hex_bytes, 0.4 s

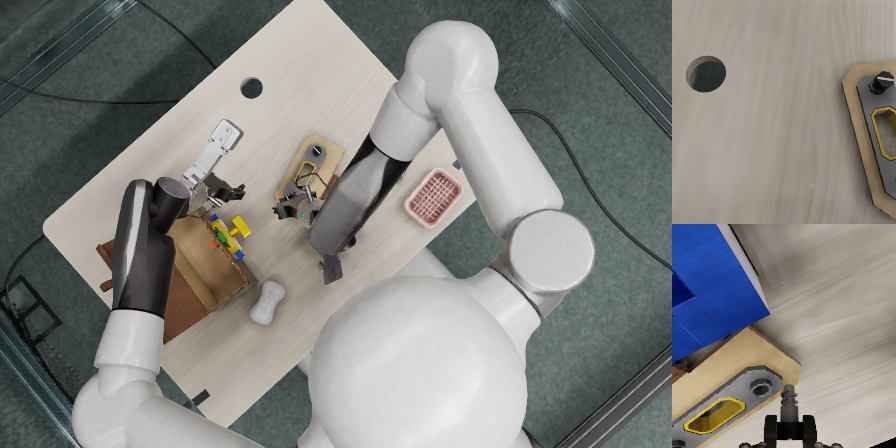R -97 1344 131, -37 90 24, -88 -25 -39, 18. L -226 1316 175, 25 92 31, 80 -1 -60, 69. Camera 1421, 0 100 6, 100 0 0

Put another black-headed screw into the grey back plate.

7D47B282C7A55DC517FFF80080080080080080000C
